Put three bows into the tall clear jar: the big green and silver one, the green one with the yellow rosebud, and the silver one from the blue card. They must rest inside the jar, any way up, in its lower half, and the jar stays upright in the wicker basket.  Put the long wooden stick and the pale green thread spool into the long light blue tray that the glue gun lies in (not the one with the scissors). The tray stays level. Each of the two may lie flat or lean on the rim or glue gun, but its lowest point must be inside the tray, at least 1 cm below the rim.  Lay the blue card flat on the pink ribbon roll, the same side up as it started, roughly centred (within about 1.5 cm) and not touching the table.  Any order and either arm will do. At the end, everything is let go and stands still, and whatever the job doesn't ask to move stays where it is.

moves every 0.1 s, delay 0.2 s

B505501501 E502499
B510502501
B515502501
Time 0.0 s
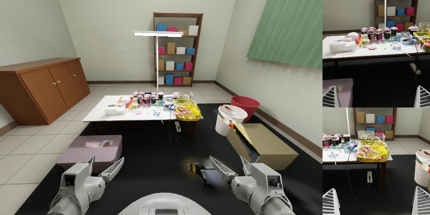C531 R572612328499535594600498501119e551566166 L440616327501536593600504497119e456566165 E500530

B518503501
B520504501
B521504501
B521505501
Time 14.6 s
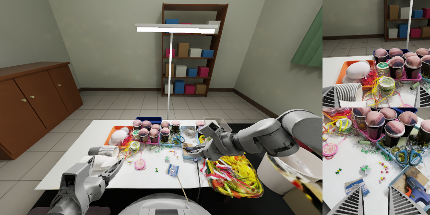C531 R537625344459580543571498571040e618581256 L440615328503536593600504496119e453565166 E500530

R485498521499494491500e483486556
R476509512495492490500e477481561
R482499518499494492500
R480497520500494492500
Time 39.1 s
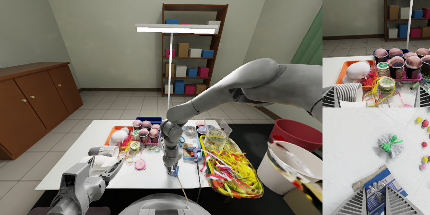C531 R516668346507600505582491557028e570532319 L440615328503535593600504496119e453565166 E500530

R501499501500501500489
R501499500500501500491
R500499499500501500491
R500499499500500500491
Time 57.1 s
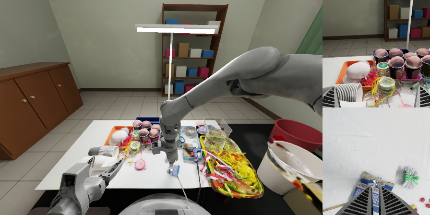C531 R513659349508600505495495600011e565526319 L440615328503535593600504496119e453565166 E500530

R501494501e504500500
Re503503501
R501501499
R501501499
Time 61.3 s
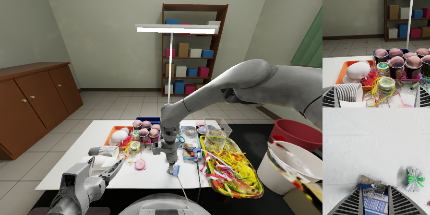C531 R514667349508600501502499600039e564533320 L440615328503535593600504496119e453565166 E500530

hold
hold
hold
hold
R500502500
R500502500
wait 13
R501502500
R501503500
R500503500
R500502500
R501502500
R501502500
R500502500
R500502500
R501502500
R501502500
R500502500
R500502500
R501502500
R501502500
R500502500
R500502500500500501474
R501502500500500501474
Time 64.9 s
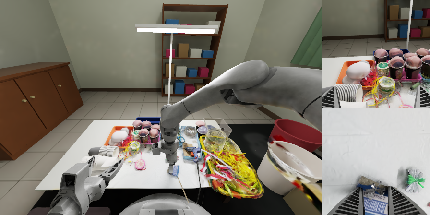C531 R514668350508600501502499600039e563533320 L440615328503535594600504496119e453565166 E500530

R500500500500500500488 B500500500
R500500500500500500492
R500500499500500500492
R500500500500500500492
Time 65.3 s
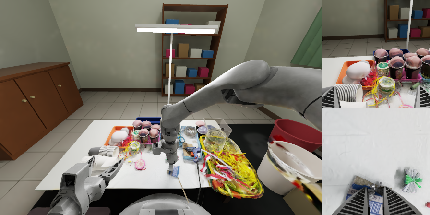C531 R514668351508600502501498600023e564533320 L440615328503535594600504496119e453565166 E500530

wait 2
R500498499
R500497499
R500495499
R500493500
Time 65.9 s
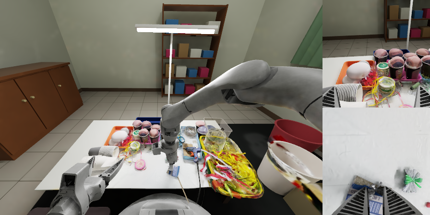C531 R514668351508600503501497600023e564533320 L440615328503535594600504496119e453565166 E500530

R500494499
R500497498
R500498498
R499498498
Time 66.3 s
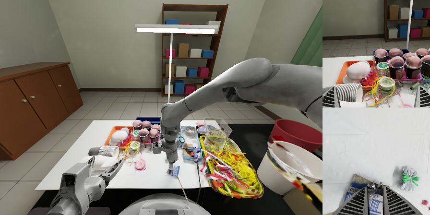C531 R514666351508600503501497600023e564532320 L440615328503535593600504496119e453565166 E500530

R499498498
R500498498
hold
hold
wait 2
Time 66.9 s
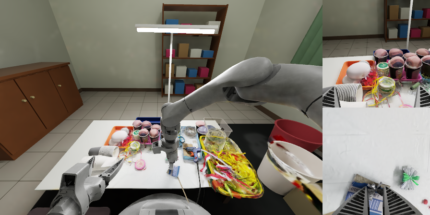C531 R514666351508600503501497600023e565531319 L440615328503535593600504496119e453565166 E500530

hold
R504485500
R508469501
R519464509501507501490
R529467514502514502490
R534475517503515502490
R532480516502514502490e532494493
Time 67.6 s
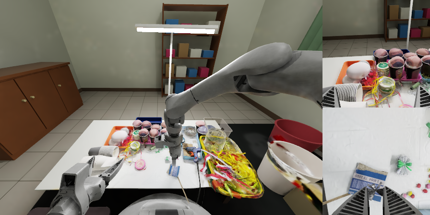C531 R519655351507600501508498600023e570524319 L440615328503535593600504496119e453565166 E500530

R528485513501513501490e526497494
R529486512501513501490
R531484514502513502490
R530485514502512502490
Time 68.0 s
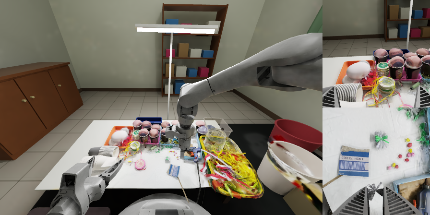C531 R531647356505600502527497596023e582520316 L440615328503535593600504496119e453565166 E500530

R530485513502513501490
R532485513502514501490
R531486513502512501490
R531485514502512501490
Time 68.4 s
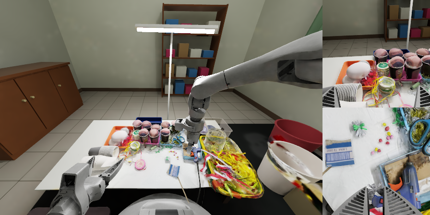C531 R542640360503600504544496590023e591518312 L440615328503535593600504496119e453565166 E500530

R532484514502514501490e516489489
R530485514502513501490e513488490
R527483517503512502490
R529483517503513502490
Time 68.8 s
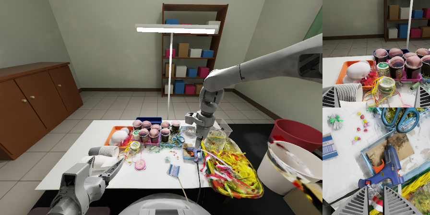C531 R555635364502600504559495580023e598515307 L440615328503535593600504496119e453565166 E500530

R530485514502513502490
R531485513501513501490
R533484513501514501490e508491491
R530486512502513501490e507490492
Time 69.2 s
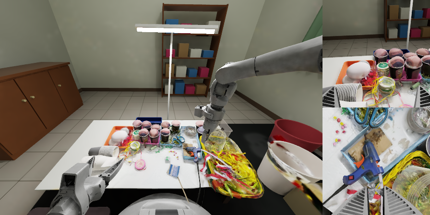C531 R566628369500600507573495569023e604512303 L440615328503535593600504496119e453565166 E500530

R531477517503514502490
R537471520503516502490
R542466519502517502490
R542463518502516502490
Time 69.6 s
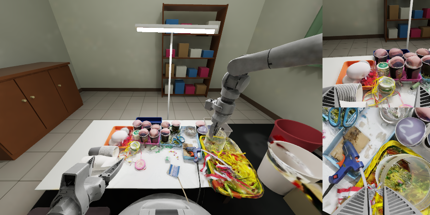C531 R579620373499600509585496553023e607509300 L440615328503535593600504496119e453565166 E500530

R526477511502510501490e499489496
R512493505501503499490e498492499
R500497505
R502499504
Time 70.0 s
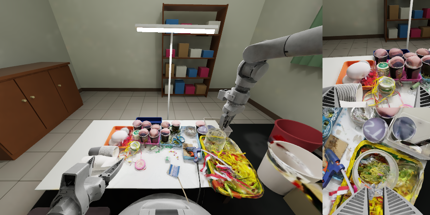C531 R591609377498599510593498537023e608506297 L440615328503535593600504496119e453565166 E500530

R503500504
R503500504
R503500503
R502501502
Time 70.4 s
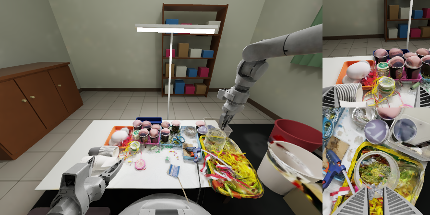C531 R591609378498599511593498538023e607505297 L440615328503535593600504496119e453565166 E500530

hold
hold
hold
hold
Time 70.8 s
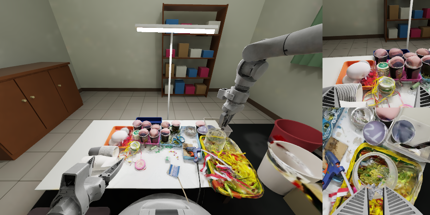C531 R591609379499599511593497538023e607505297 L440615328503535593600504496119e453565166 E500530

R501516501
R501531503
R500531501
R498532501
R498535502
R498528500e497509506
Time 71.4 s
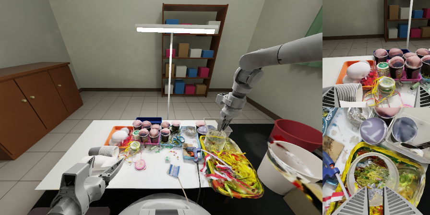C531 R592618380499599512592496538023e607509299 L440615328503535593600504496119e453565166 E500530

R498529500
R495532504
R497527501
R498527501
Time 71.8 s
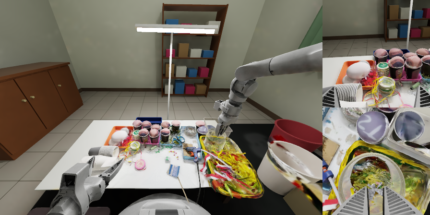C531 R593630382499599512593496538023e607514301 L440615328503535593600504496119e453565166 E500530

R498533503
R497527500
R497521500
R498520503
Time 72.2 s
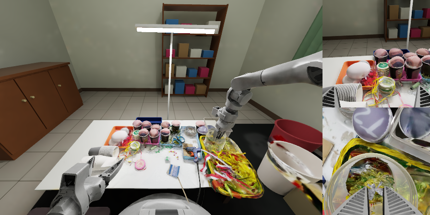C531 R592643382499599511593497537023e605521304 L440615328503535593600504496119e453565166 E500530

R498518502
R497514500e500514502
R497507500500500501514e501510501
R502505495499501500509
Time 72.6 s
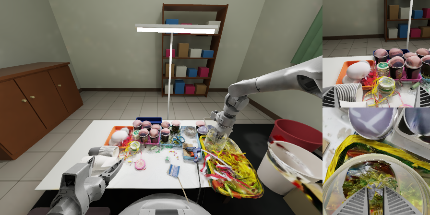C531 R592648384499599512593497538023e604525305 L440615328503535593600504496119e453565166 E500530

R502502497499500500505
R500502497
R501502497
R500501497
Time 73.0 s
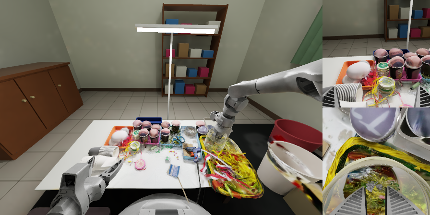C531 R592649384498599512593497538031e605526305 L440615328503535593600504496119e453565166 E500530

R500480495
R500458494
R499444497
R499443497
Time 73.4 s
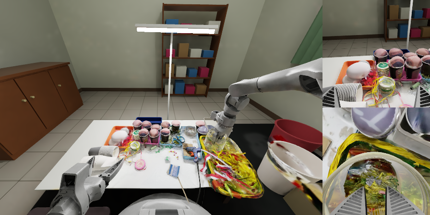C531 R592645382499599511592497538031e606524304 L440615328503535593600504496119e453565166 E500530

R499443496
R498444495
R497465498
R497487501
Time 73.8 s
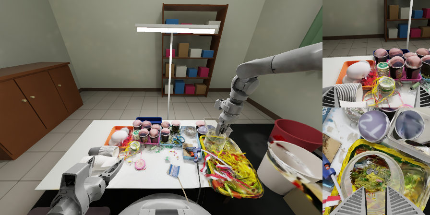C531 R593623380499599511592497538031e608513300 L440615328503535593600504496119e453565166 E500530

R497498500
R497498500
R497498500
R498498500
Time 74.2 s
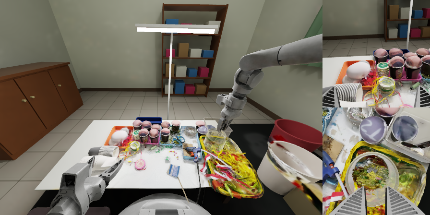C531 R593618380499599511593497538031e608509299 L440615328503535593600504496119e453565166 E500530

R498499500
hold
hold
hold
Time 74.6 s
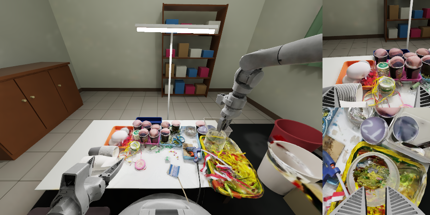C531 R592617380498599511593497538031e608509299 L440615328503535593600504496119e453565166 E500530

hold
R485502495
R472503490
R468503489
R468504489
R469506487
R471507486
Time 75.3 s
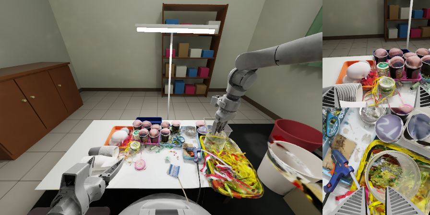C531 R581619375498599510593498537031e607508298 L440615328503535593600504496119e453565166 E500530

R474509483e500491497
R476511480502501500500
R477511480
R481512478502501501500
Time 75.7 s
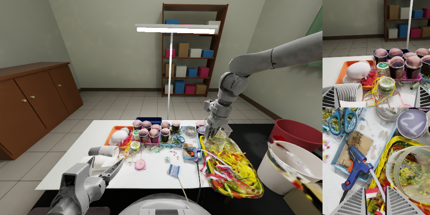C531 R569622367498599511593498537031e607505298 L440615328503535593600504496119e453565166 E500530

R484515475
R484515475501501502500
R485515474501502502500e513510491
R486516473
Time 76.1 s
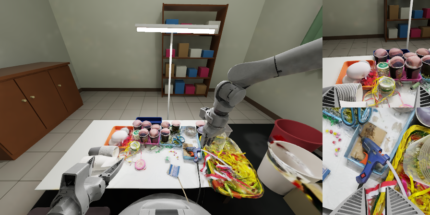C531 R561628357498599512593498536031e610505294 L440615328503535593600504496119e453565166 E500530

R485517472501501502500
R486518471502501502500
R486518472
R486517473501502501500
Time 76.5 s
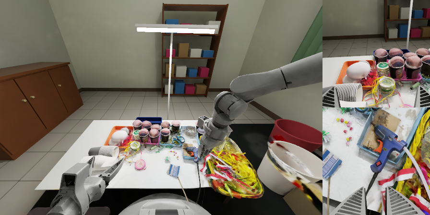C531 R555634345496599514594499535031e614508291 L440615328503535593600504496119e453565166 E500530

R487518473
R487519471501501501500
R487518471e504514500
R486518471501501501500
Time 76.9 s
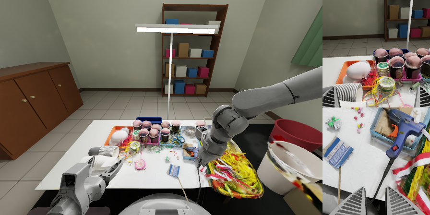C531 R549640334495599516594500533031e616512290 L440615328503535593600504496119e453565166 E500530

R486518471501502502500
R487519470
R487520471501501501500e491508513
R487522471e487508517
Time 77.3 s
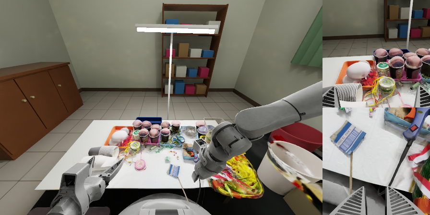C531 R544647322493598517595501532031e617517291 L440615328503535593600504496119e453565166 E500530

R487519475
R492513482500501500500
R493512486
R493513489e486502514
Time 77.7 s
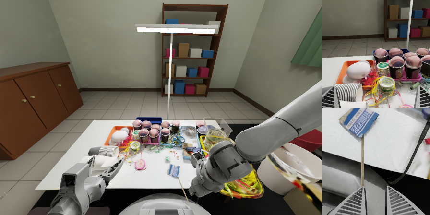C531 R539654312493598518595501531031e613522296 L440615328503535593600504496119e453565166 E500530

R494513488e483499516
R495510491
R496508492
R497507494
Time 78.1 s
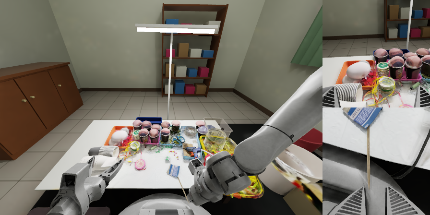C531 R537659308493598518595501530031e609524301 L440615328503535593600504496119e453565166 E500530

R497506495e488496510
R497505496e485493511
R498503498
R498503498
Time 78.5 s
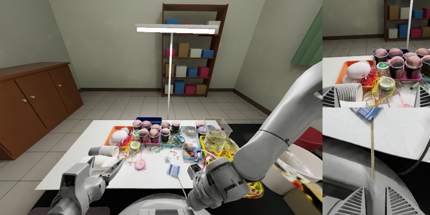C531 R536661305493598518595501530031e606525304 L440615328503535593600504496119e453565166 E500530

R499505496
R499503497e492497506
Re493495505
hold
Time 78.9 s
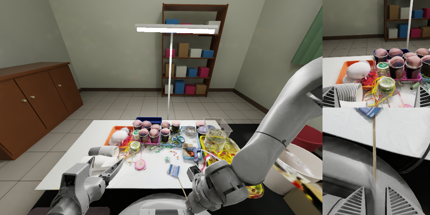C531 R535662304493598518595501530031e603525306 L440615328503535593600504496119e453565166 E500530

hold
hold
R496507511500500501483
R492514524500501501483
R495516519501501500493
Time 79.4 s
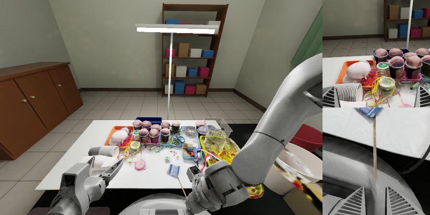C531 R535663305493598518595501530026e601525307 L440615328503535593600504496119e453565166 E500530

R500516505
R500514501
R500511502e492503505
R499508502e491499505
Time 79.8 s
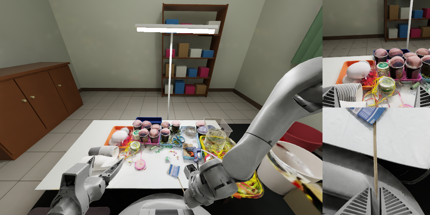C531 R533668309492598519596502529013e599528309 L440615328503535593600504496119e453565166 E500530

R500505502
R501504502
R501503502
R501502502500500500487
